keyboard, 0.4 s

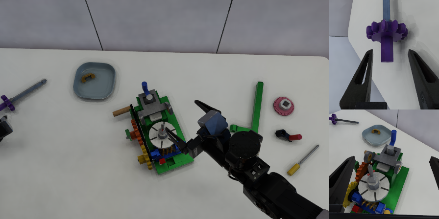R 47 660 246, -66 24 71, 73 0 68, 96. L -508 853 335, 14 50 85, 32 79 -52, 46. Camera 894, 0 93 38, 100 0 0

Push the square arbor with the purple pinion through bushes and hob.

L> d1 f5 w9 x1
